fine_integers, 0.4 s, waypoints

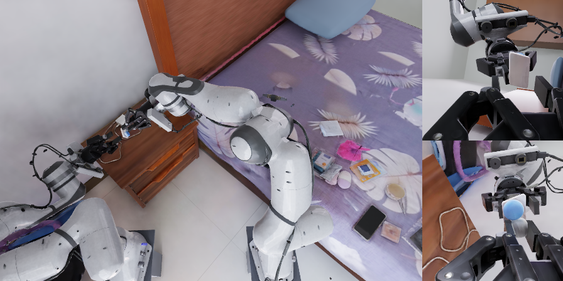R 456 305 260, -35 82 -45, -3 47 88, 23. L 425 357 241, 35 -84 40, 16 -37 -91, 50. Camera -141 -49 1135, 51 -1 -86, -3 -100 -1
45640,30505,25986,3010,-24401,-14516,2261,42517,35717,24076,-3044,15249,-23419,5015

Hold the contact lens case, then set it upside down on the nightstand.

45866,31172,26715,3125,-24228,-14964,30,42750,35914,24182,-2833,15041,-23684,5022
